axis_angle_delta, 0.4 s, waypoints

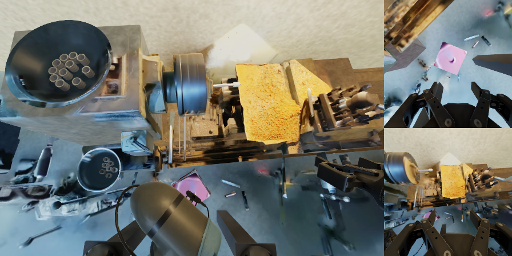R 376 -375 1265, 45 -3 -89, -2 -100 3, 88. L 179 -12 571, 3 -1 -100, -57 -82 -1, 88. Camera 343 -60 1646, 27 2 -96, 1 -100 -1

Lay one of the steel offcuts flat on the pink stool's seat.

left position: -5.2 1.4 -5.4; rotation: 0.25 0.63 -0.73 2.5
